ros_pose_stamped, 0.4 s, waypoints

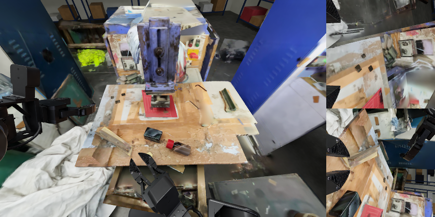R 276 118 48, 72 62 -30, 65 -76 2, 24. L 478 350 116, 78 -18 -60, -23 -97 -2, 105. Camera 151 30 482, 63 0 -78, 0 -100 0
right_pose: {position: {x: 0.2764, y: 0.1184, z: 0.0480}, orientation: {x: -0.753, y: -0.288, z: -0.557, w: 0.198}}
right_gripper: {position: 0.0239}
left_pose: {position: {x: 0.4783, y: 0.3499, z: 0.1160}, orientation: {x: 0.887, y: -0.108, z: 0.446, w: 0.046}}
left_gripper: {position: 0.1052}

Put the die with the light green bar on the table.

right_pose: {position: {x: 0.2305, y: 0.0781, z: 0.0159}, orientation: {x: -0.787, y: -0.198, z: -0.567, w: 0.141}}
right_gripper: {position: 0.0249}
